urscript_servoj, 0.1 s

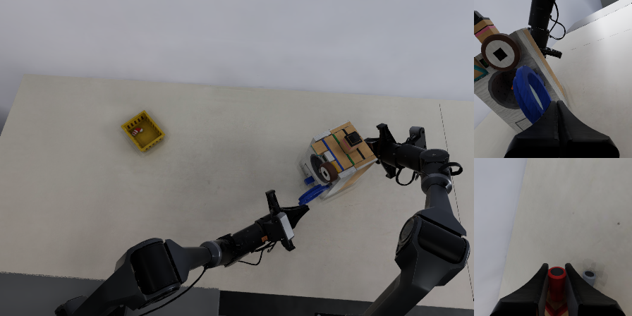R joints -23 128 -89 57 45 -6, 508 -401 80, 61 37 -70, -59 -38 -71, 17. L joints -58 132 -65 -3 -54 33, 298 -199 105, 52 -84 -15, -77 -39 -51, 0. Camera 71 -36 966, 39 2 -92, 6 -100 0
servoj([-0.4076, 2.2338, -1.5615, 0.9962, 0.7806, -0.0972]) # right
rq_move(211) # right
servoj([-1.0173, 2.2998, -1.1365, -0.0452, -0.9491, 0.5740]) # left
rq_move(255) # left

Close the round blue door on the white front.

rq_move(255) # right
servoj([-0.9143, 2.3161, -1.1780, 0.1067, -0.9284, 0.4886]) # left
